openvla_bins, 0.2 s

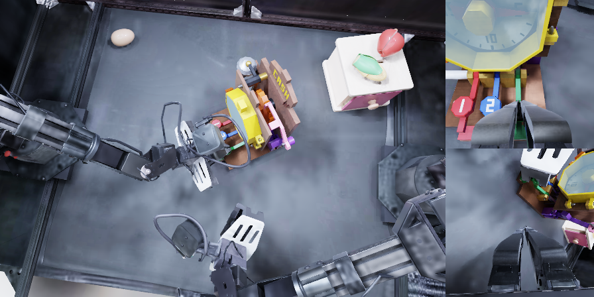R 33 125 593, 5 -50 86, 40 -78 -48, 0. L 8 1 670, 74 -16 66, 40 89 -23, 0. Camera 718, -1 -23 -97

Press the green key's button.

128 128 128 128 128 128 0 128 128 128 128 129 128 0
